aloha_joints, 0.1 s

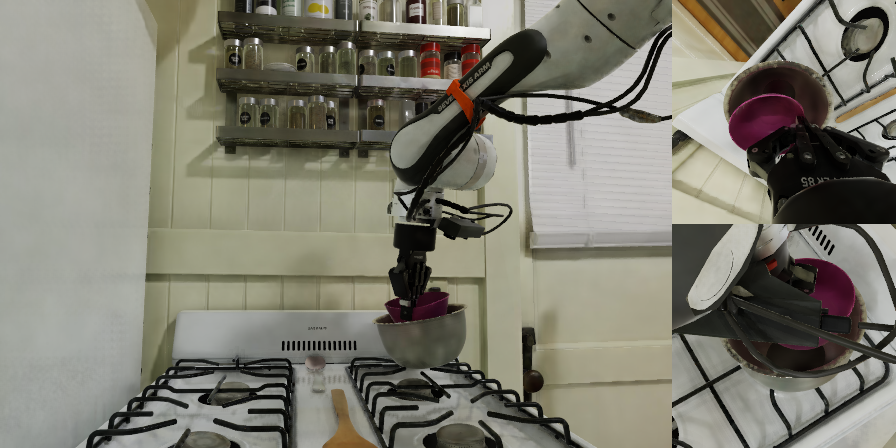R joints -26 8 23 -113 -4 129 -22, 621 -36 122, 15 0 -99, -34 94 -5, 3. Camera 47 529 209, 81 -58 9, -58 -82 0
[-0.449, 0.146, 0.403, -1.970, -0.063, 2.243, -0.380, 0.04]

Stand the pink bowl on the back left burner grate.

[-0.410, 0.177, 0.422, -1.828, -0.029, 2.112, -0.371, 0.00]
